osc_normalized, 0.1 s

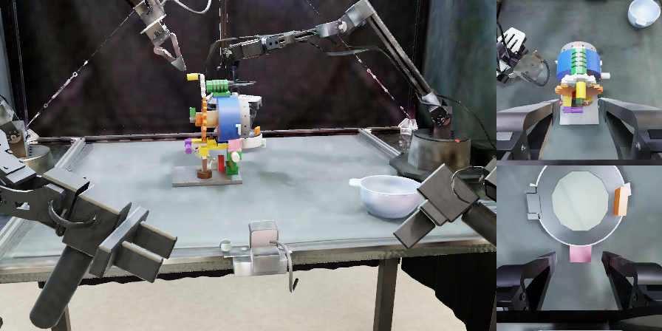R 264 -13 62, 6 -4 -100, -46 -89 1, 55. L 65 123 262, 0 -58 -81, -100 -1 0, 44. Camera -1022 106 369, 95 -11 -30, -12 -99 0

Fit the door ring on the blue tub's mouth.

[0.001, 0.000, -0.020, 0.000, 0.000, 0.000, -0.81, 0.000, 0.000, 0.000, 0.000, 0.000, 0.000, -0.45]
